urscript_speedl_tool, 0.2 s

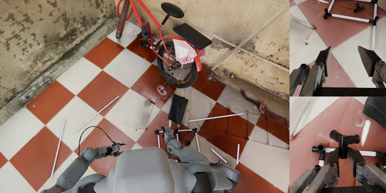R 143 1403 343, -11 82 57, 98 0 19, 17. L -170 1315 190, 75 62 24, 30 0 -95, 47. Camera 1492, -2 90 43, 100 2 0

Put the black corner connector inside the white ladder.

speedl(in_tool([-0.146, 0.055, -0.076, 0.08, 0.02, -0.14]), a=5) # right
rq_move(255) # right
speedl(in_tool([0.000, 0.000, 0.000, 0.00, 0.00, 0.00]), a=5) # left
rq_move(133) # left
